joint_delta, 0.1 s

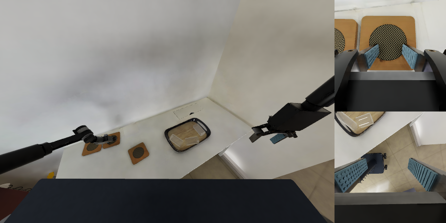R joints 30 3 -113 106 115 32, 334 -434 452, 1 3 -100, -5 -100 -3, 84. L joints 34 27 -79 132 -38 119, 580 537 27, 47 17 -87, 35 -94 1, 55. Torso joints 351. Base. Camera 109 -2 844, 74 0 -68, 0 -100 0

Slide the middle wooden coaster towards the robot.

L491490493492493509499 B500500500
